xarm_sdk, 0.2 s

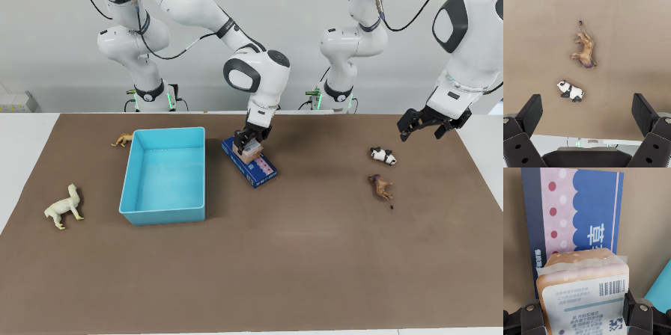R 386 0 70, 15 -23 -96, 54 -80 27, 62. L 541 439 302, -9 5 -99, 3 -100 -5, 88. Camera 1044 -27 873, -59 4 -81, 3 100 3
right.set_servo_cartesian([386.1, -0.1, 69.6, 164.3, 0.4, 34.0])
right.set_gripper_position(603)
left.set_servo_cartesian([541.2, 438.7, 302.0, -177.1, 5.2, 1.9])
left.set_gripper_position(850)

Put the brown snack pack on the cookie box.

right.set_servo_cartesian([385.0, 2.7, 67.5, 164.0, 0.1, 34.3])
right.set_gripper_position(214)
